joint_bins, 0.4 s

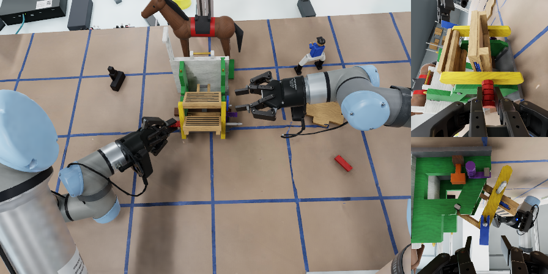R joints 79 -68 113 -105 -18 59, 553 -86 174, 4 97 -26, -100 4 0, 45. L joints -80 -135 -136 59 33 99, 529 110 90, 61 -73 -30, -43 2 -90, 20. Camera 175 -20 791, 40 4 -91, -2 -100 -5

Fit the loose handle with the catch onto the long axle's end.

125 127 127 138 127 121 132 128 128 128 128 128 128 0
